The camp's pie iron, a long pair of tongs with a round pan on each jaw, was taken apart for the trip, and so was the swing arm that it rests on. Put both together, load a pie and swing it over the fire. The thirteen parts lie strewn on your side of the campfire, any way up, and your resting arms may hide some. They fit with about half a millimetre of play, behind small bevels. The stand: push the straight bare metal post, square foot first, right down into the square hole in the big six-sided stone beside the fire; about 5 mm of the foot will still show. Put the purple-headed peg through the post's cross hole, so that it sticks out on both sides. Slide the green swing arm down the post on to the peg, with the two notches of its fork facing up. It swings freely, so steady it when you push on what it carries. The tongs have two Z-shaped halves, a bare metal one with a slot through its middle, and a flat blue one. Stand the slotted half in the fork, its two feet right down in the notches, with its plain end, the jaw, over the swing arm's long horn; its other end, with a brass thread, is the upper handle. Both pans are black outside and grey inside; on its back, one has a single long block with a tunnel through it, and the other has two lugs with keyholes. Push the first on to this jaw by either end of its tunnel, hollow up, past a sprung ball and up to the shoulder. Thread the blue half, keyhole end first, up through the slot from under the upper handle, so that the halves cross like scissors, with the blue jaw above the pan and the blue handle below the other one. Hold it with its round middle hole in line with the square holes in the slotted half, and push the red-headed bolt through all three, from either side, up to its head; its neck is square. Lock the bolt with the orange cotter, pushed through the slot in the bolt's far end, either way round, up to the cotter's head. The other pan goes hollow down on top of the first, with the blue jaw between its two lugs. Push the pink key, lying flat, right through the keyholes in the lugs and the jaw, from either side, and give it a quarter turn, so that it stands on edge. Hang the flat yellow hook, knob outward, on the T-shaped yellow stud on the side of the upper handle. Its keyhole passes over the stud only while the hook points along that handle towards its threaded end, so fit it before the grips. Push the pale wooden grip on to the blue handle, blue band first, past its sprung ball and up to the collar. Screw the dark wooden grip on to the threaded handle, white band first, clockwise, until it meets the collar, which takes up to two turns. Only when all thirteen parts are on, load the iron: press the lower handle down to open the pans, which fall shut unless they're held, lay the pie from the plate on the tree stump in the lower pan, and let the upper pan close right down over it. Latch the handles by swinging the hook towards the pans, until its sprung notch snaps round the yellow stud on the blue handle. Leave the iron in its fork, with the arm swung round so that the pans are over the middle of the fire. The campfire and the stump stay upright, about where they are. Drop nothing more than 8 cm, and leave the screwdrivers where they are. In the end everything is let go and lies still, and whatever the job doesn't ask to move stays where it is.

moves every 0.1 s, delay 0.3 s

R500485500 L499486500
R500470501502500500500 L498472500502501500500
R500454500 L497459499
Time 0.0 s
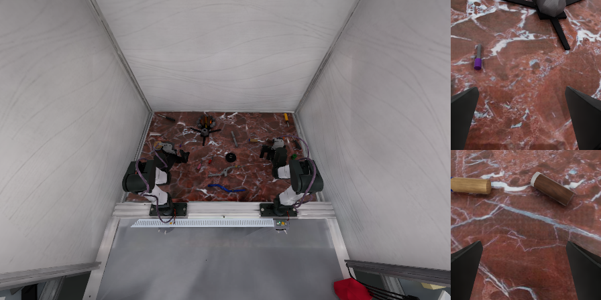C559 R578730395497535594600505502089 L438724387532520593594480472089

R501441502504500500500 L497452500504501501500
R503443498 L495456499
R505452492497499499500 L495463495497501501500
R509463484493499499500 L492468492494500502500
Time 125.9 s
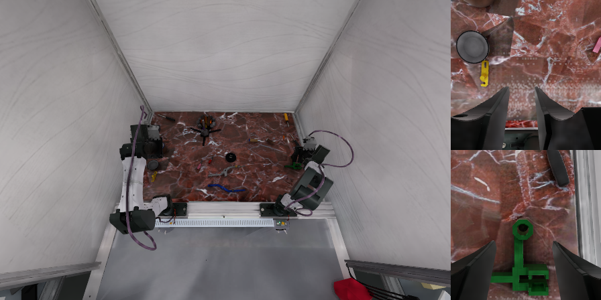C559 R621723381503559581600498497060 L421686361500582557600500501025

hold
R499507503
R499514506
R498521509500499501500
R499524508
R500519505
R500516503
R499515502
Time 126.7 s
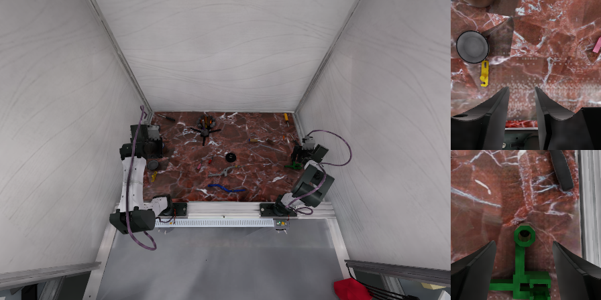C559 R620726384502559581600499499060 L421686361500582557600500501025

R499515499
R498517497
R498517497
R498517497
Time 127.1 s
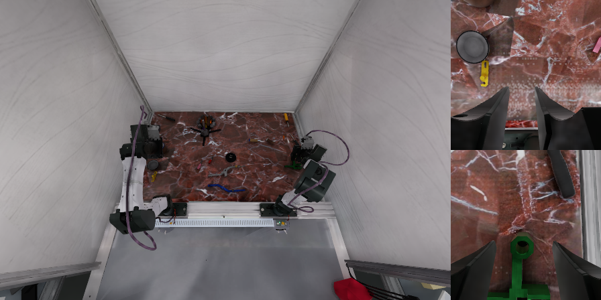C559 R621728386501557582600499499060 L421686361500582557600500501025

R497519497
R498519497498502501500
R499518497
R499515495498502500500
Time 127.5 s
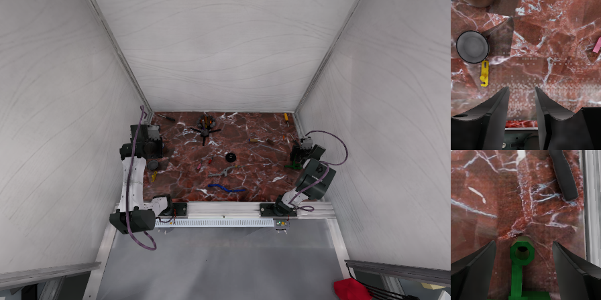C559 R621731388501557582600499500060 L421686361500582557600500501025

R499512494498503500500
R499510493498503500500
R499510493498503500500
R499510492498502500500
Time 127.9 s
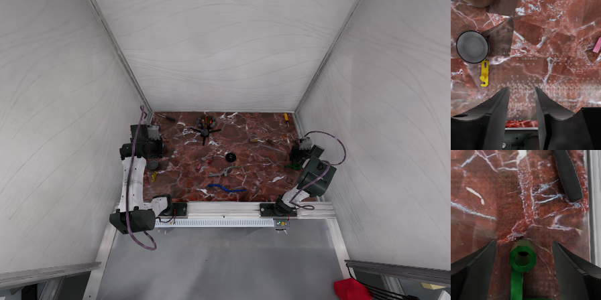C559 R621733389500557582600499500060 L421686361500582557600500501025

R499511492497502500500
R499509493497502501500
R500506496
R500503498
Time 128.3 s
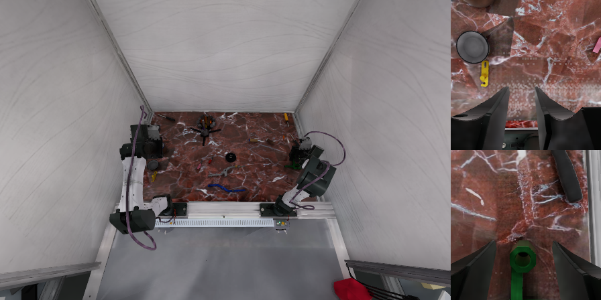C559 R621734388501557582600499500060 L421686361500582557600500501025

R500503498
R500501499
hold
hold
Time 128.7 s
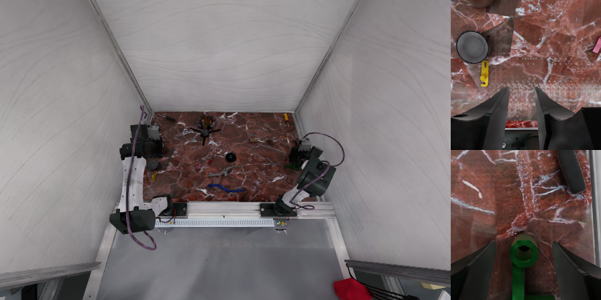C559 R621735387502558581600500498060 L421686361500582557600500501025

hold
R500500500500500500460
R500500500500500500460
R500500500500500500460
R500500500500500500474
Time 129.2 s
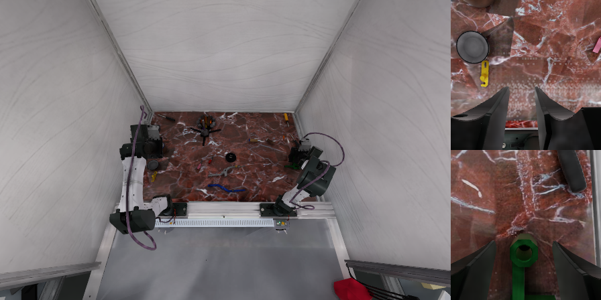C559 R620735387502559581600500498054 L421686361500582557600500501025

R500500500500500500475
R500500500500500500475
hold
hold
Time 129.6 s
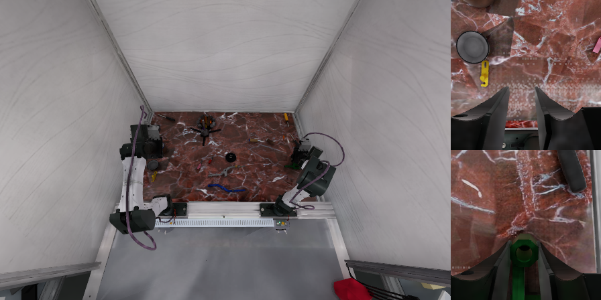C559 R620735387502559581600500498026 L421686361500582557600500501025

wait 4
R502487504502500499490
R505474507503500498490
R504469507503500498490
R504464507503500498490
R496454510503501498490
R487449511502501499490
R473453512501502501490
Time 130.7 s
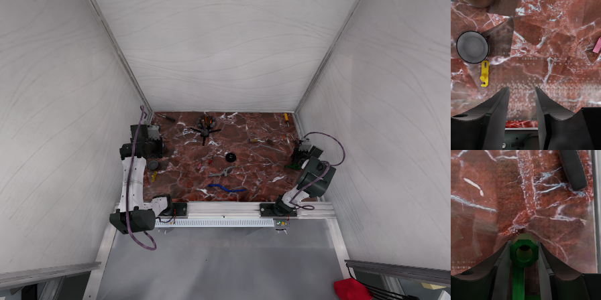C559 R620734387502560580600501498026 L421686361500582557600500501025

R465459511501503503490
R461469508499505504490
R472477505499506504490
R473478506499507503490
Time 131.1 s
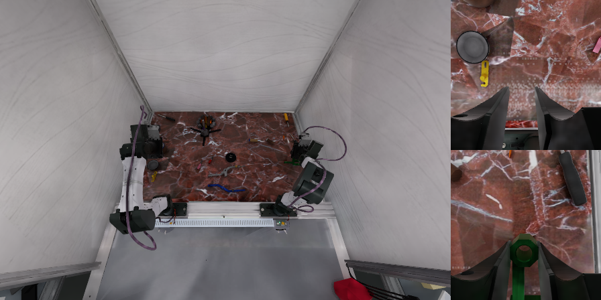C559 R615724389501559581600500499026 L421686361500582557600500501025

R473477508501508503490
R465475512501508503490
R472473512503507502490
R473475512502508503490
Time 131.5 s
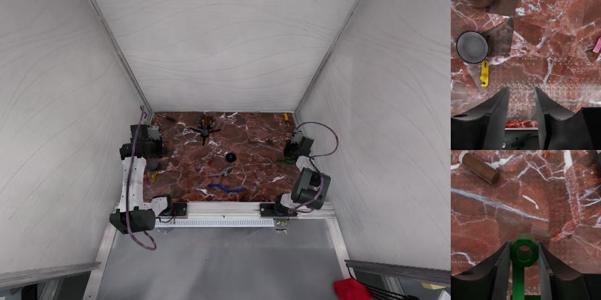C559 R602722390499563577600505497026 L421686361500582557600500501025

R474477512502510503490
R465479513500509503490
R472479512502508503490
R474479512501509503490
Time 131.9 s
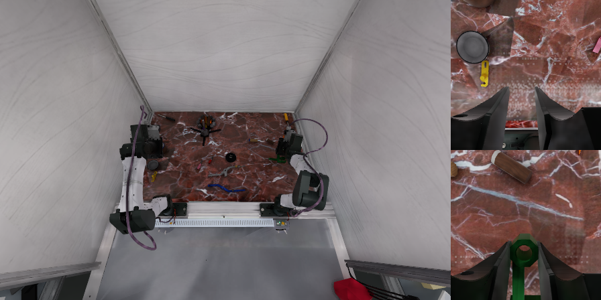C559 R590721391498566575599509494026 L421686361500582557600500501025

R474481512501510503490
R465481513500509503490
R471482512501507503490
R473483512500509503490
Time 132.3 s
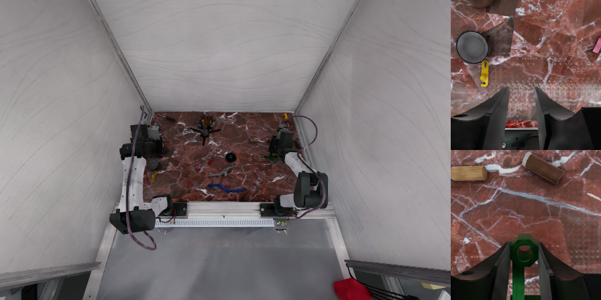C559 R579719393499568574599513490026 L421686361500582557600500501025

R473483511500510503490
R464482512500509504490
R470483511501507503490
R472483510501509503490
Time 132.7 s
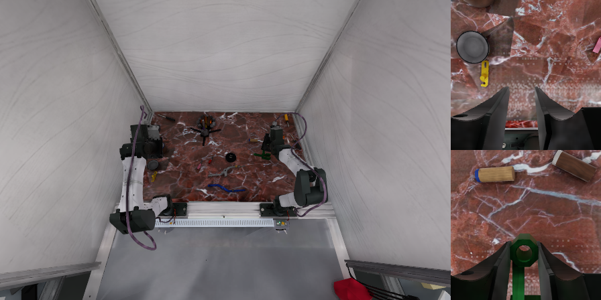C559 R568717394499570572598516486026 L421686361500582557600500501025

R472483511500510503490
R463482512500510504490
R470482511501508503490
R472483510500508503490
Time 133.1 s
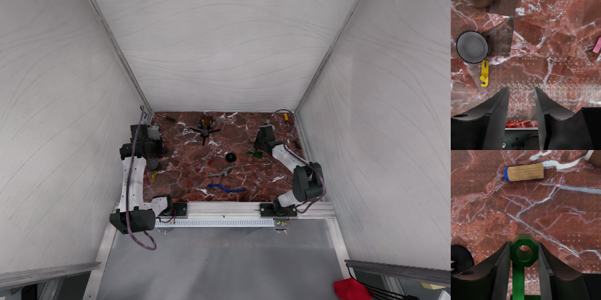C559 R556716396499572570597519483026 L421687361500582557600500501025

R472484509500509503490
R464483511499509503490
R471484509500507503490
R471484508500508503490
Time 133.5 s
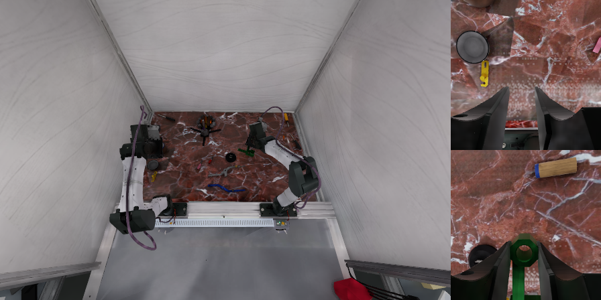C559 R544714398498573568595522479026 L421687361500582557600500501025

R472484507500509502490
R464483509500509502490
R470484508500507502490
R472485506500507502490
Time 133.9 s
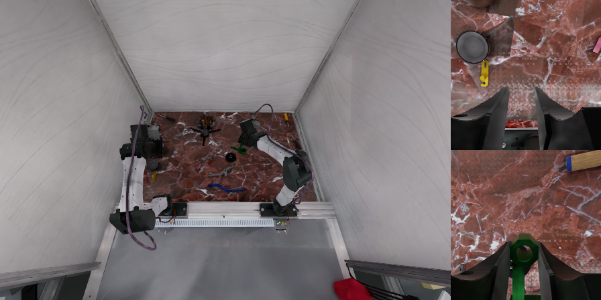C559 R533713400498575566593525474026 L421687361500582557600500501025

R475485507499508502490
R470484508499508502490
R474485506500507502490
R480487503500506501490
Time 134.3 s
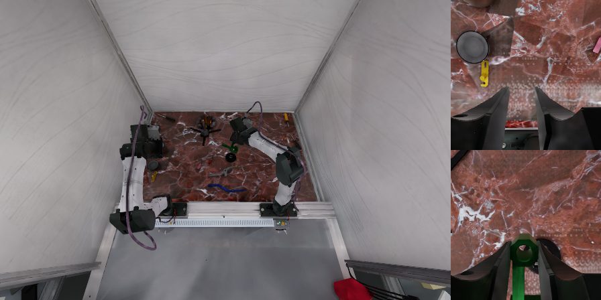C559 R520711402498577564591528470026 L421687361500582557600500501025

R487488502500507500490
R487487505501506500490
R487486505501505500490
R492488503501504499490
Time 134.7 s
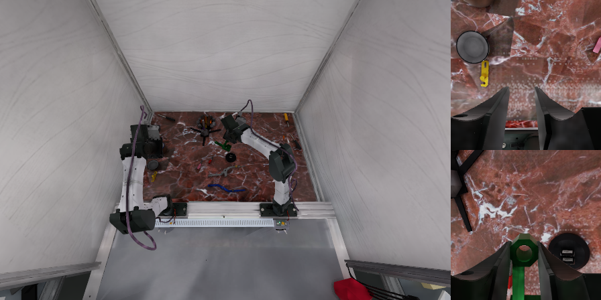C559 R511710403497578562589530467026 L421687361500582557600500501025

R495490503501504499490
R497491502502504499490
R496493503502504498490
R495493503502503499490
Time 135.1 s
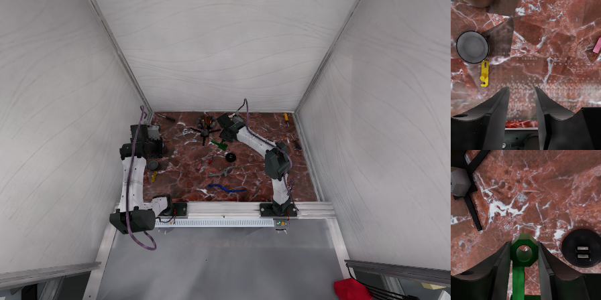C559 R506710404497579561588531464026 L421687361500582557600500501025

R494492504503503499490
R496492503503503499490
R498490504503503499490
R499488504503503499490
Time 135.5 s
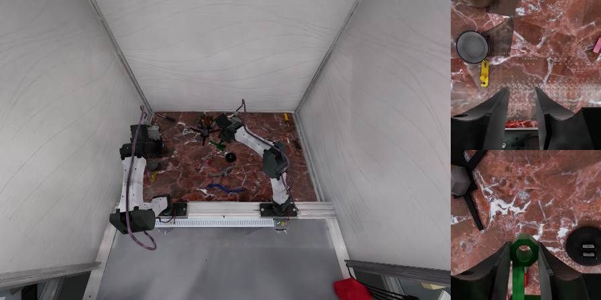C559 R504711403497580560587531462026 L421687361500582557600500501025

R501487505503503499490
R502487504504502498490
R502487504504502498490
R502488504503502498490
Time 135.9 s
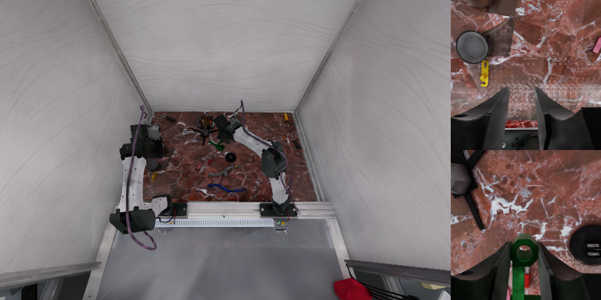C559 R503712403498581559587531461026 L421687361500582557600500501025

R502488503503502499490
R502491503
R502498501
R502499499
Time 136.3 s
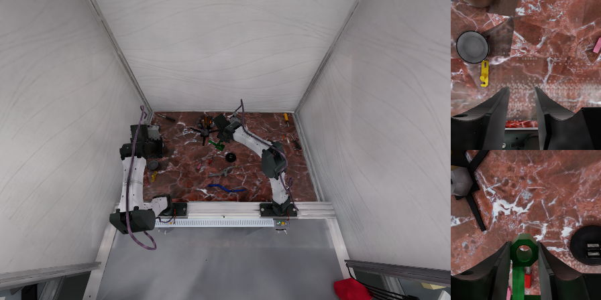C559 R503710404499580560587531461026 L421687361500582557600500501025

hold
hold
hold
L513507503502497493515
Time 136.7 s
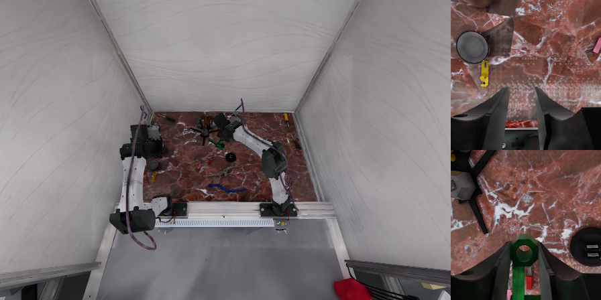C559 R503709405500579561586531460026 L421687361500582557600500501025

L527514506504495486515
L527513506504496486511
L535506508508495482500
L539498511512493479500
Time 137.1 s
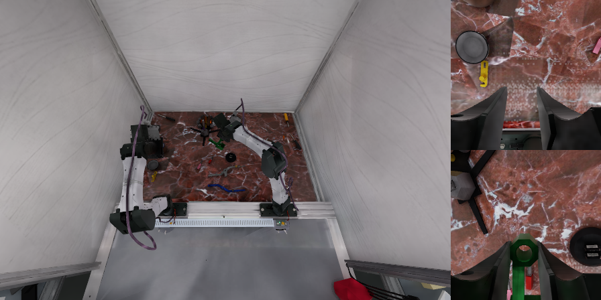C559 R503709405500579561586531460026 L422690361501582557600497503039

L545499512514492475500
L550499511514492472500
L548498514515490472500
L545497516515489472500
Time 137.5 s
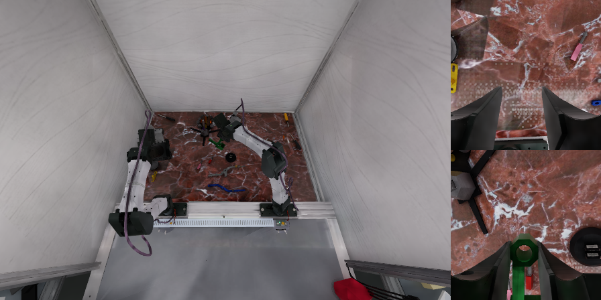C559 R503709405500579561586531460026 L430694362509580560598484508040

L546495517515489471500
L545493519516488471500
L546491519516488470500
L545489520516488470500
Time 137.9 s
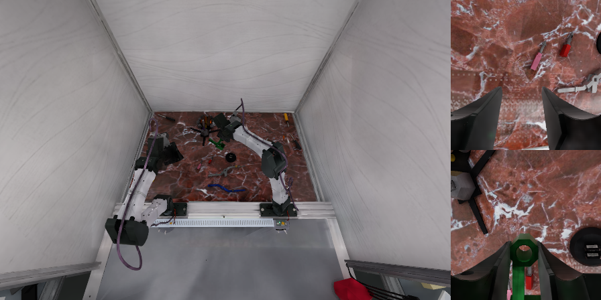C559 R503709405500579561586531460026 L444699363521571568591461512040

L543490521516487470500
L541491522515486471500
L539489521515486471500
L536485521516486472500
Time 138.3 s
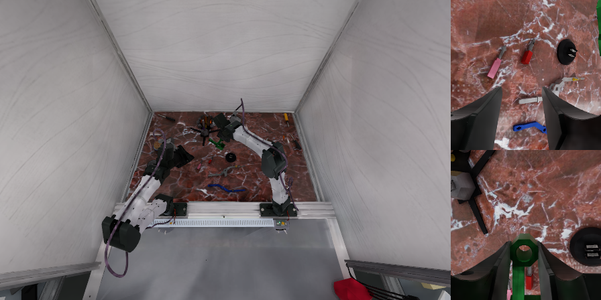C559 R503709405500579561586531460026 L458704364532558575578439515040

L532482521516486473500
L530480520516487473500
L527477521515488475500
L525476522514488476500
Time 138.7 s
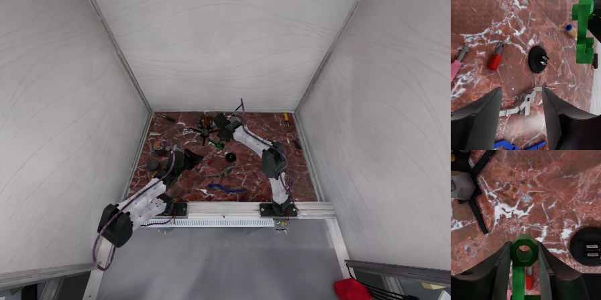C559 R503709405500579561586531460026 L470709366537545581561423515040

L519470526514490480500
R499498500 L513466527513491483500
L508465526512493486500
L506465524511494488500
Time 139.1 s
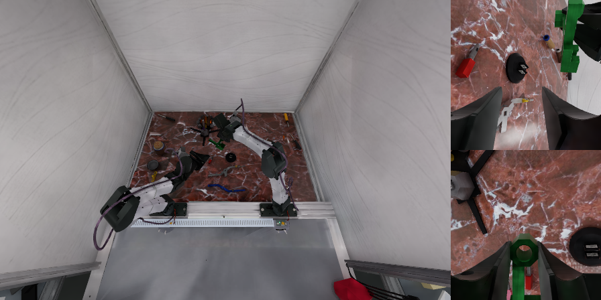C559 R504710404501579561587530460026 L479711370537534587547413514040

L506467522510496490500
L505469519509496492500
L506472517508498494500
L507476516506499496500
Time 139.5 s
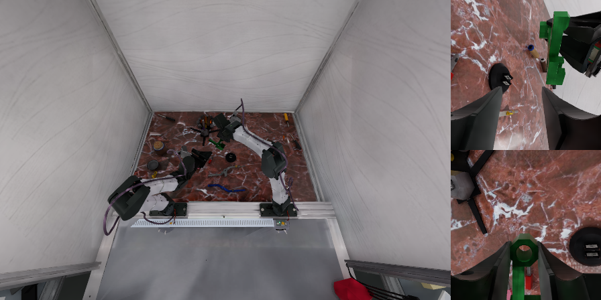C559 R503710404500579561586530460026 L482709374536526590538408511040

L508479516505500497500
L508482516505501498500
L509483513505502498500
L508483510505502498500
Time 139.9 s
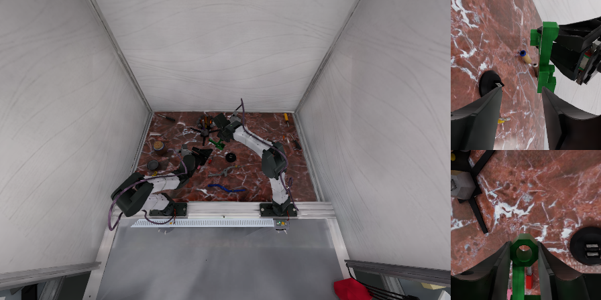C559 R503709404500579561586531460026 L483706377535522591536407509040

L507481508505502498500
L506480507506502498500
L506480507506501498500
L505481507505501498500
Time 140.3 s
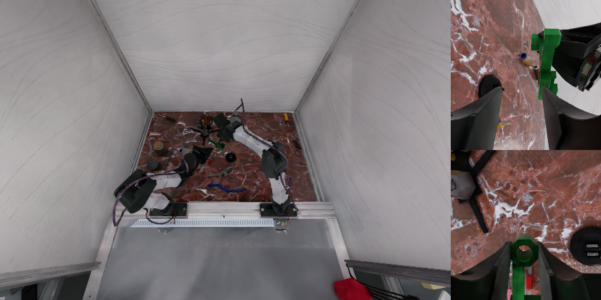C559 R503709404500579561586531460026 L484707379535523591536407510040

L505483506505501499500
L503489504503501499500
L501496501
hold
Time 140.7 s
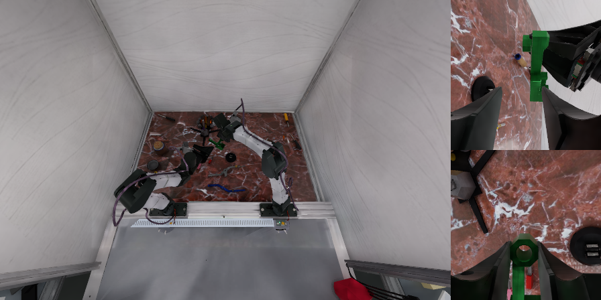C559 R503709404500579561586531460026 L485704381536520591534406507040

hold
hold
L502501504500500500508
L504501509499499500508
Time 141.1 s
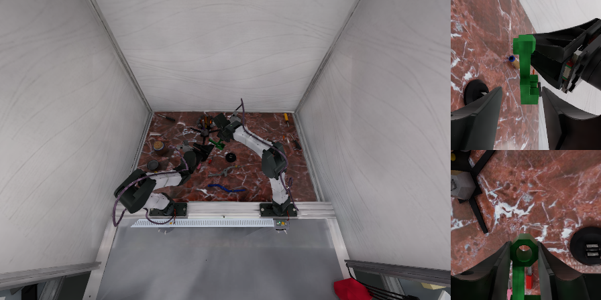C559 R503709404500579561586531460026 L485702381536518591534406505040

L506501513499499500506
L507500515
L505501510
L504502509
L503502508
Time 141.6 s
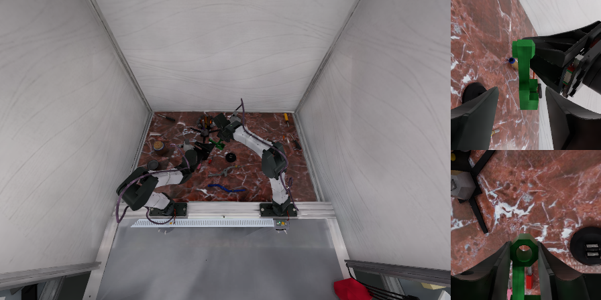C559 R503709404500579561586531460026 L487702384536518592534406505047

L504501510
L504501510
L504501509
L504501509
